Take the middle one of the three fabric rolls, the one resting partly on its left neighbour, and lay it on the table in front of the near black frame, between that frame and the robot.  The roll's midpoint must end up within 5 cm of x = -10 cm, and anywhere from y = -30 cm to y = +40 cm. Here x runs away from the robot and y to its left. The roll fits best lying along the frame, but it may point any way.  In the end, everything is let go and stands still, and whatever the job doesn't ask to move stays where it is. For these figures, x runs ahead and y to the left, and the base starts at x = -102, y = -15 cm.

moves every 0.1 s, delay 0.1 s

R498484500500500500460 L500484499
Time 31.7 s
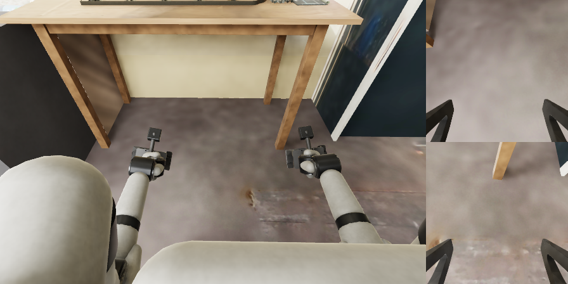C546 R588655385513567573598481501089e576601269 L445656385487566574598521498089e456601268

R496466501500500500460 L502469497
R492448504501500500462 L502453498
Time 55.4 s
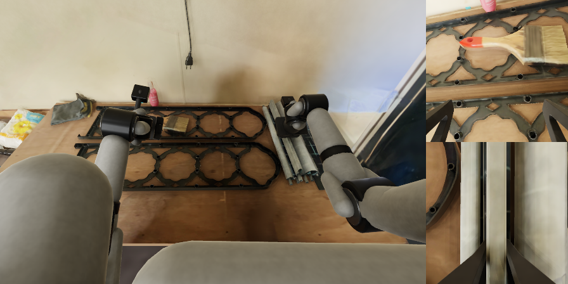C546 R568639397497588547600501506016e571583296 L446612380488566574598521497089e449598268

R499498500501500500495
R499499500500500500495
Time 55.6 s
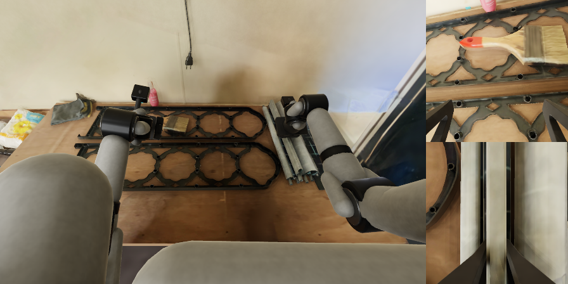C546 R568639397497588547600501506016e571583296 L446612380488566574598521497089e449598268

R500499500500500500506
R500498501
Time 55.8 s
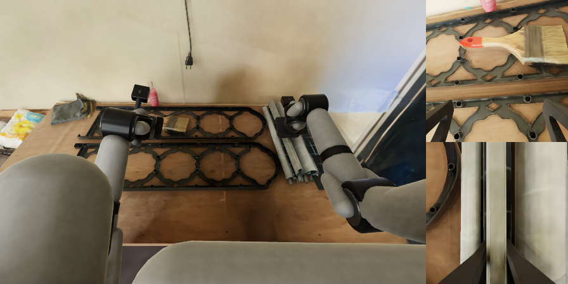C546 R568639397497588548600501506016e571583296 L446612380488566574598521497089e449598268

R500498501
R500498500
R500498500
hold
R500493499
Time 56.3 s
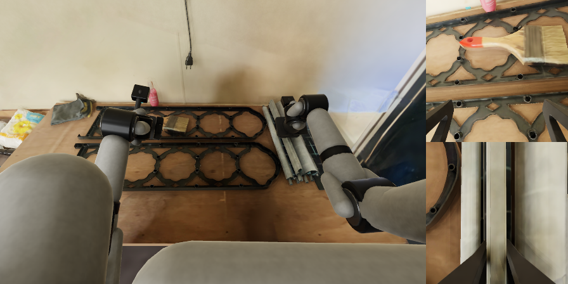C546 R568639397497588548600501506016e571583296 L446612380488566574598521497089e449598268

R501486499
R499472498
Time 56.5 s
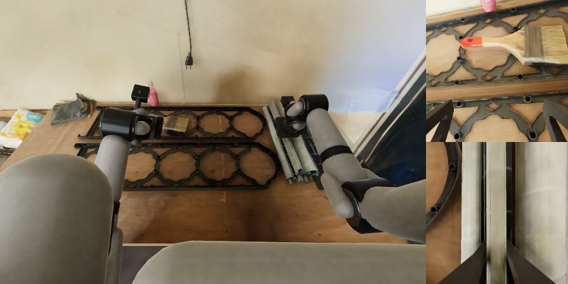C546 R568638396496588547600501506016e571583295 L446612380488566574598521497089e449598268

R500463498
R500454495501499500500
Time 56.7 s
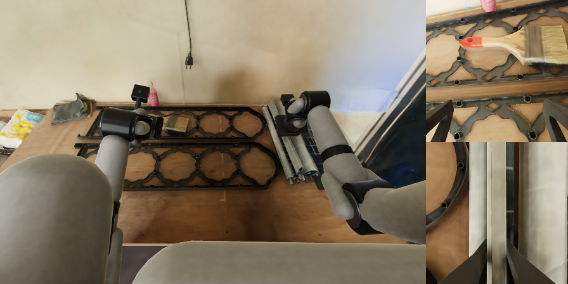C546 R567634396495588547600502507016e571583295 L446612380488566574598521497089e449598268

R499451490
R494459482501491500500
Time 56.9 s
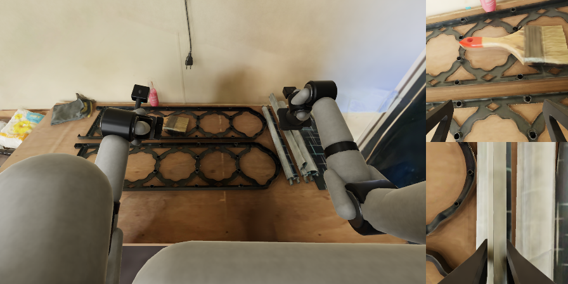C546 R567626394495588547600502507016e572583295 L446612380488566574598521497089e449598268

R489471474501483500500
R488488466499480499500
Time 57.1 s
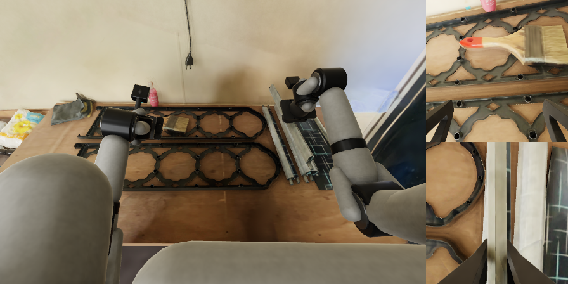C546 R564615390489587548598502519016e578583292 L446612380488566574598521497089e449598268

R489497463498481499500
R492499476499488499500
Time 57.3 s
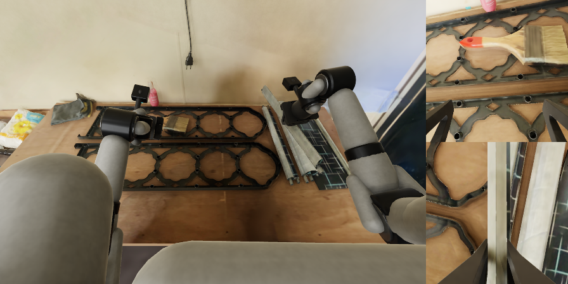C546 R561615383484587546595501531016e585583289 L446612380488566574598521497089e449598268

R492498477500488499500
R486498471500484500500
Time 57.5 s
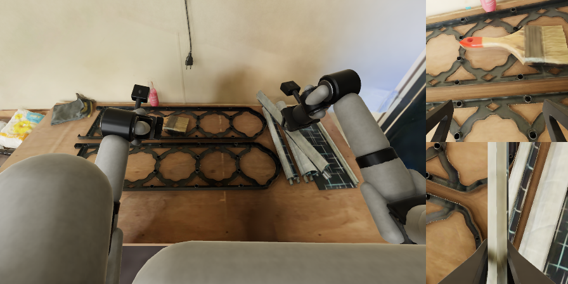C546 R561615380483588545593500536016e589583286 L446612380488566574598521497089e449598268

R487498476499487501500
R492499477499488499500e528482490
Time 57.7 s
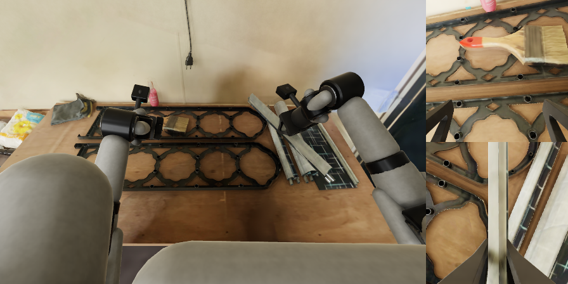C546 R558615374477588542588500547016e594581283 L446612380488566574598521497089e449598268

R485497471500484500500e533475488
R492496478501488499500
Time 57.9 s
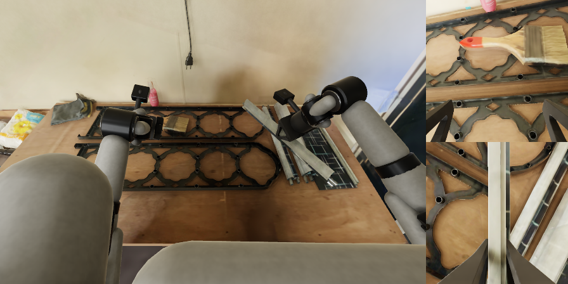C546 R553616369471588538584504554016e598579281 L446612380488566574598521497089e449598268

R496494482502488498500
R487495473501484499500
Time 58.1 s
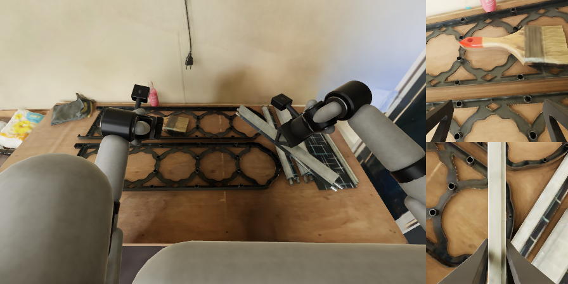C546 R553616365470588537580501561016e603575278 L446612380488566574598521497089e449598268

R488495477500487499500
R493497479500488499500e519471495
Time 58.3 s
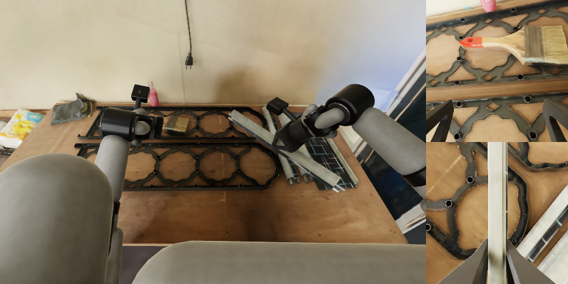C546 R549615360466588534572501569016e607572277 L446612380488566574598521497089e449598268

R487496473500484500500e521464494
R491495477500487500500
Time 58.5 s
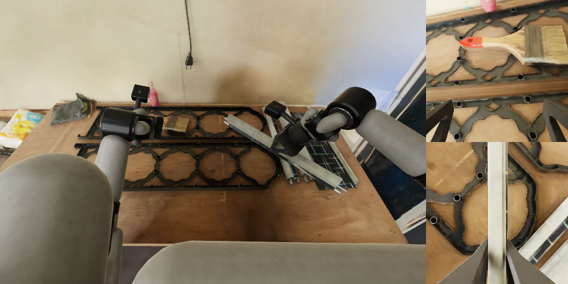C546 R547616356463588531566501575016e610567276 L446612380488566574598521497089e449598268

R492493480501488499500
R488495473501484499500
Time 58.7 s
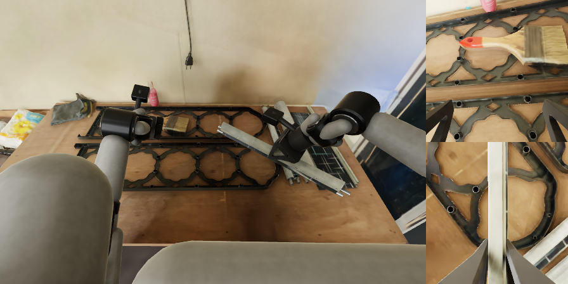C546 R545616351460588527559502581016e613562274 L446612380488566574598521497089e449598268

R488496477500487500500
R492496480501488499500
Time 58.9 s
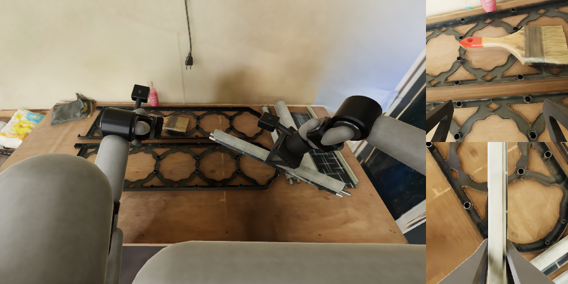C546 R541615344457588522549502587016e615558273 L446612380488566574598521497089e449598268

R488496475501484499500e507470498
R489496477500487500500e505471500
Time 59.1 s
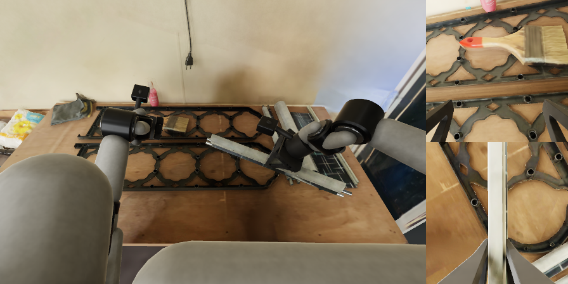C546 R538616339454587517539502592016e617554272 L446612380488566574598521497089e449598268

R493493482502488499500
R490493478503484499500
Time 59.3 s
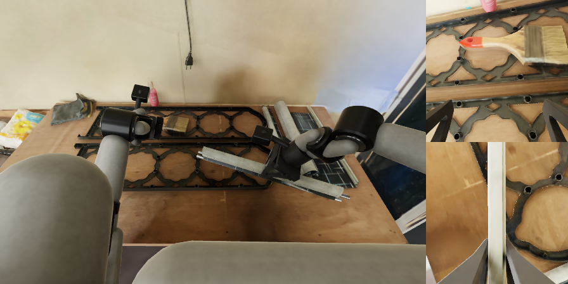C546 R538615337454588516533500594016e618550272 L446612380488566574598521497089e449598268

R487496476500487500500
R490500478500487500500e500482501
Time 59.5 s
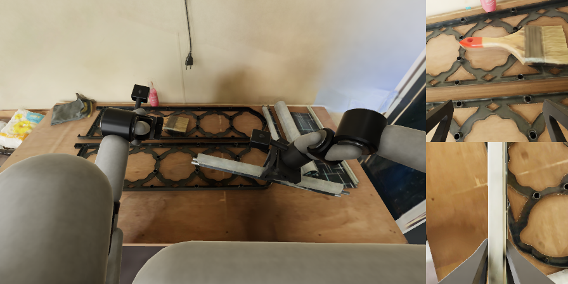C546 R535615331453587511524501597016e618548271 L446612380488566574598521497089e449598268

R488503475501484499500e499480502
R492501480500488499500
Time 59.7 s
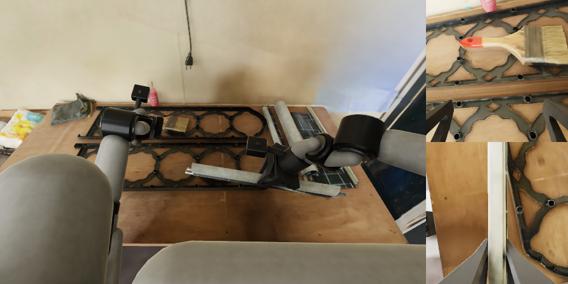C546 R531616326451587506514501599016e618546271 L446612380488566574598521497089e449598268

R496509492502492499500
R494520488501491499500
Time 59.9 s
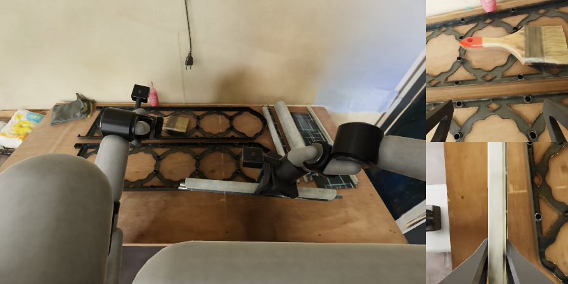C546 R530617323451587503505499600016e618545271 L446612380488566574598521497089e449598268

R494523483499492499500e495501505
R494522489499496500500e494501506
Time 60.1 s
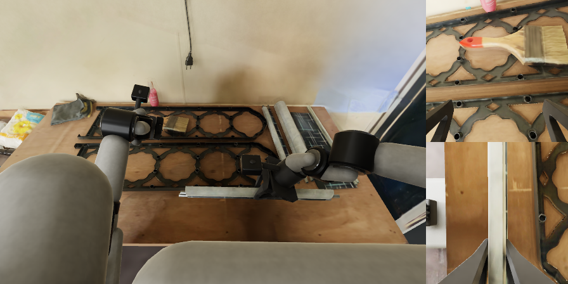C546 R529622319452588499501501600016e617545272 L446612380488566574598521497089e449598268

R498519502
R499518506
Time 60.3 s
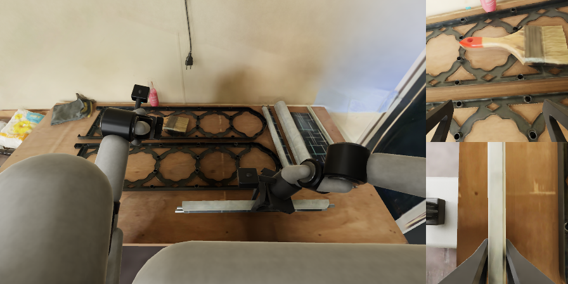C546 R529628317452588498499502600016e616547273 L446612380488566574598521497089e449598268

R498514500
R499512499
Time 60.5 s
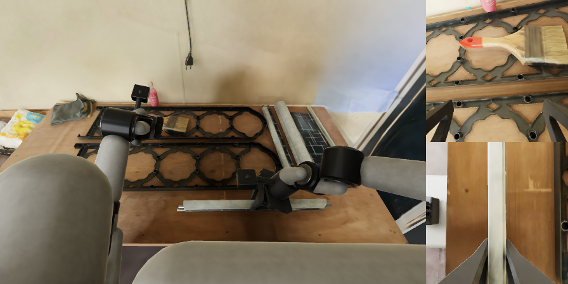C546 R528631317452588497498502600016e615548273 L446612380488566574598521497089e449598268

R500510502
R500509502e497498505
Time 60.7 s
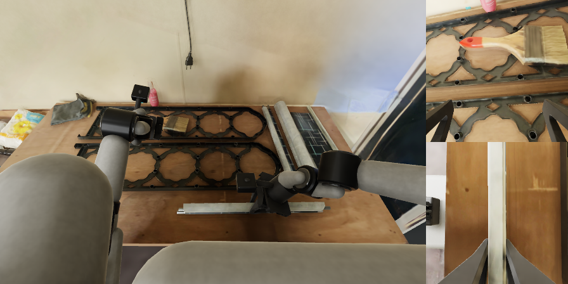C546 R528633317452588497498502600016e615550273 L446612380488566574598521497089e449598268

R499508501e497497505
R500503503
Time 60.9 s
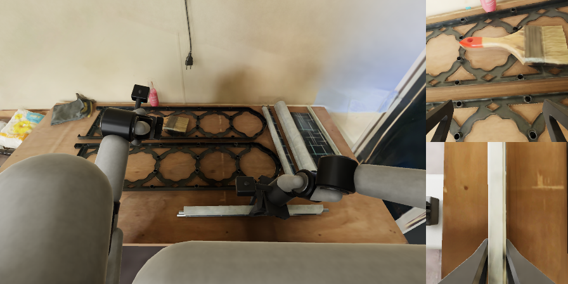C546 R528636315453588496498503600016e614550274 L446612380488566574598521497089e449598268

R499501506
R500504504
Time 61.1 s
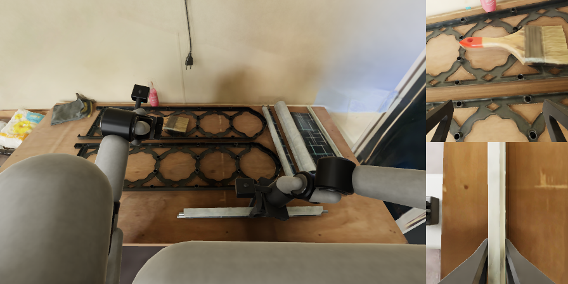C546 R528636316452588497498502600016e614550274 L446612380488566574598521497089e449598268

R500506503
R500503502
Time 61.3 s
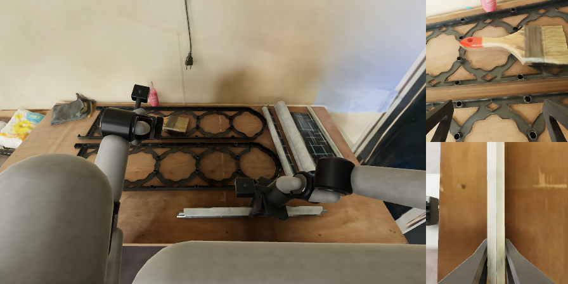C546 R528637317452588497498502600016e614551275 L446612380488566574598521497089e449598268

R501502502
R501502501
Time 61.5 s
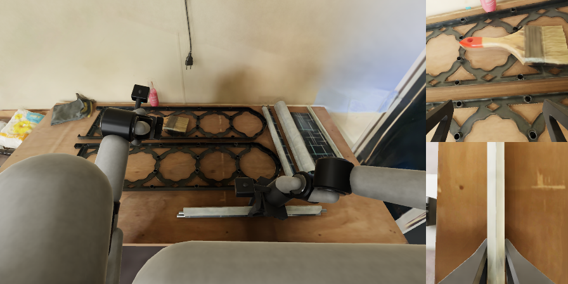C546 R528637317452588498498501600016e614551275 L446612380488566574598521497089e449598268

R501502501
R501501501
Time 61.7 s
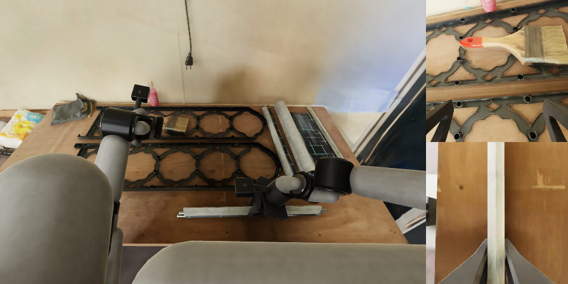C546 R528637317452588498498501600015e614551275 L446612380488566574598521497089e449598268

R501501501
R501501501
R502501501
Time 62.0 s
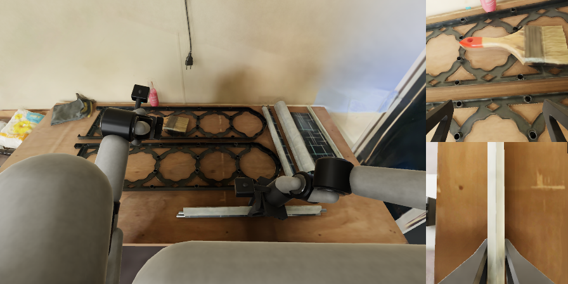C546 R528637317452588498498501600015e614551275 L446612380488566574598521497089e449598268

hold
R502501500
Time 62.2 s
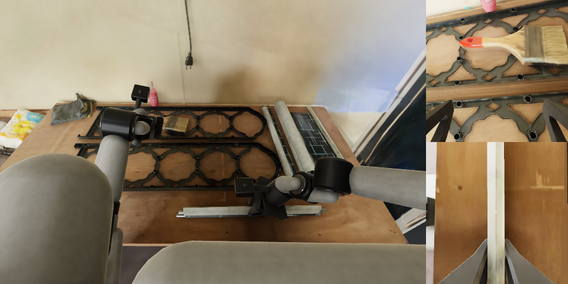C546 R528637317452588498498501600015e614551275 L446612380488566574598521497089e449598268

R502501500500500500534
R502501500500500500534
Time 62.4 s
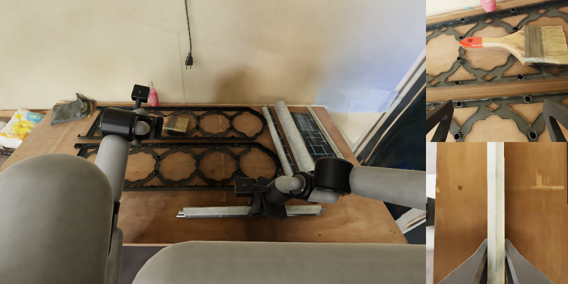C546 R528638317452588498498501600026e614551275 L446612380488566574598521497089e449598268

R501499501500500500523
R500497501
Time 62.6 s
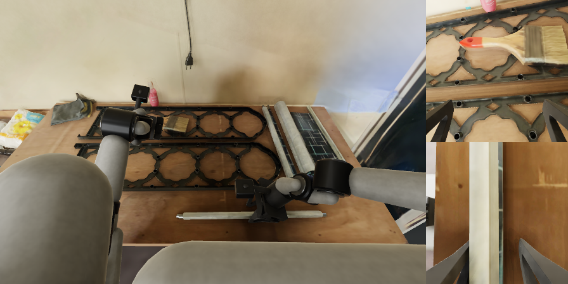C546 R528638317452588498498502600048e614551275 L446612380488566574598521497089e449598268

R500497501
R500498500
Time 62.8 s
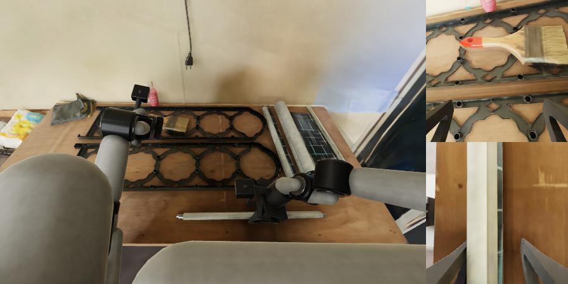C546 R528638317452588498498502600048e614551275 L446612380488566574598521497089e449598268

R499498500
R499486500
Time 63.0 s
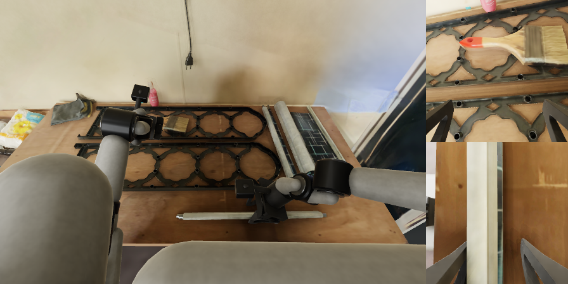C546 R528638317452588498498502600048e614551275 L446612380488566574598521497089e449598268

R499473500
R500454501
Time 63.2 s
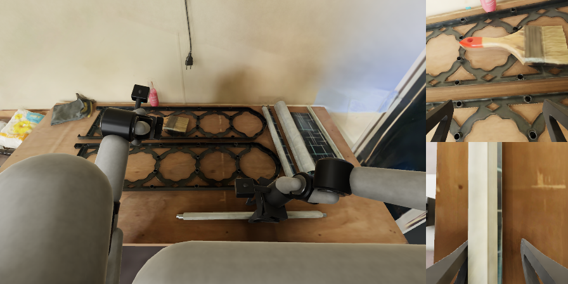C546 R528636317452588498498501600048e614550275 L446612380488566574598521497089e449598268

R501445501
R502443502
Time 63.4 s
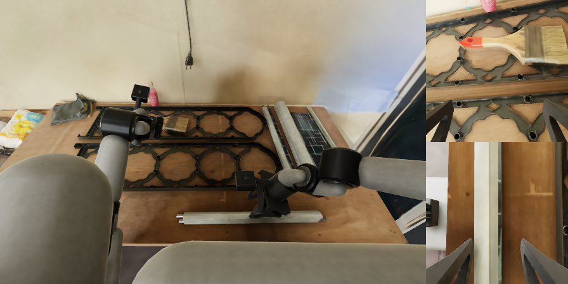C546 R527624318451587499498500600048e616543274 L446612380488566574598521497089e449598268

R502446500
R502469499e500470497
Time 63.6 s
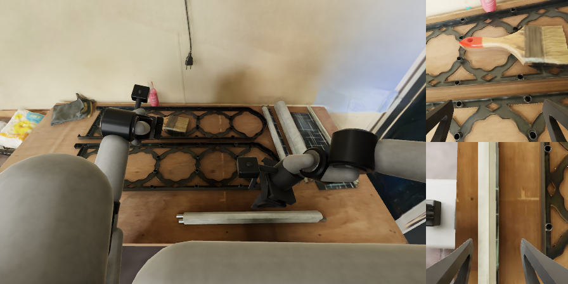C546 R527616318451587499498500600048e617538273 L446612380488566574598521497089e449598268

R502488499e498482500
R502499500
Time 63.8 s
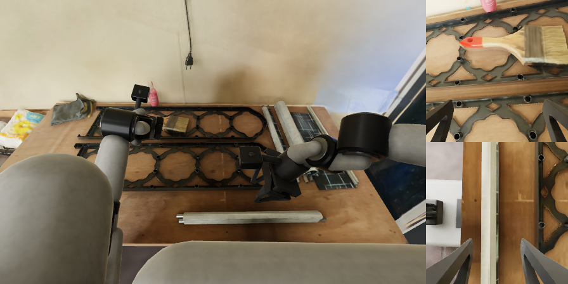C546 R528611317452588498497501600048e617533272 L446612380488566574598521497089e449598268

hold
hold
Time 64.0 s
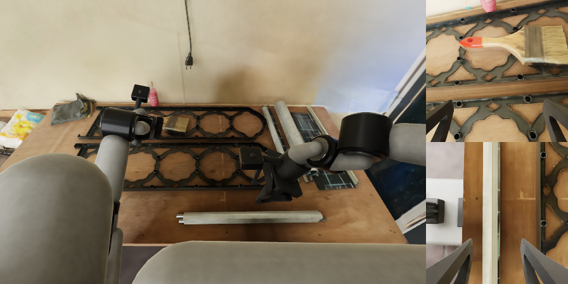C546 R528611317452588498498501600048e617532272 L446612380488566574598521497089e449598268

hold
hold
hold
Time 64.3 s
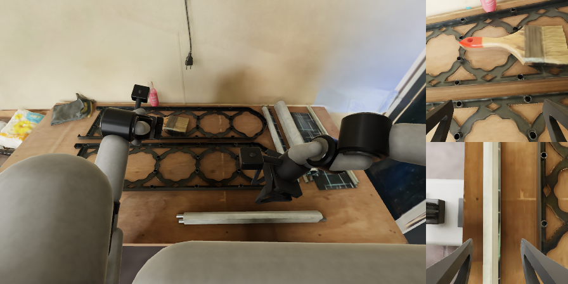C546 R528611317452588498498501600048e617532272 L446612380488566574598521497089e449598268

hold
hold
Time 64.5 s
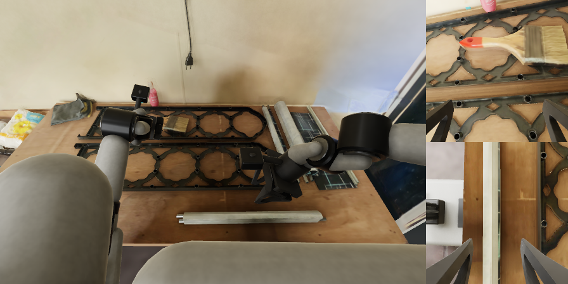C546 R528611317452588498498501600048e617532273 L446612380488566574598521497089e449598268

hold
hold
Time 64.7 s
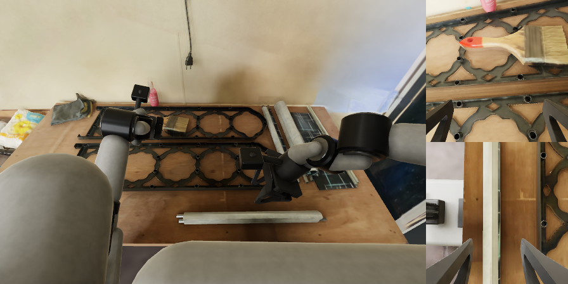C546 R528611317452588498498501600048e617532273 L446612380488566574598521497089e449598268

hold
hold
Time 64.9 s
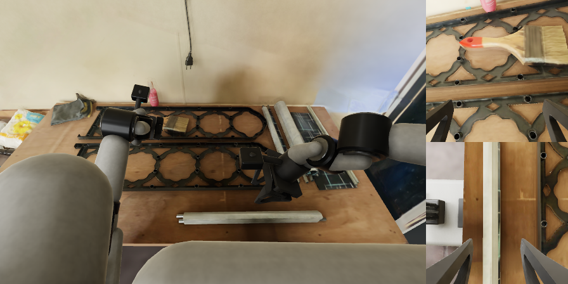C546 R528611317452588498498501600048e617532273 L446612380488566574598521497089e449598268

hold
hold
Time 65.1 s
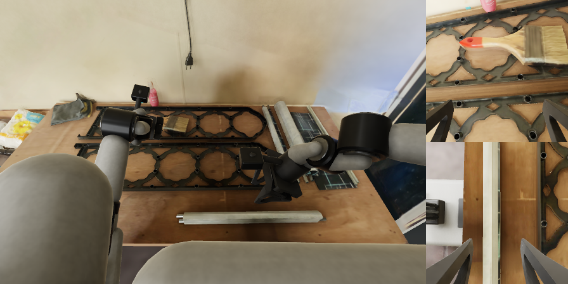C546 R528611317452588498498501600048e617532273 L446612380488566574598521497089e449598268

done
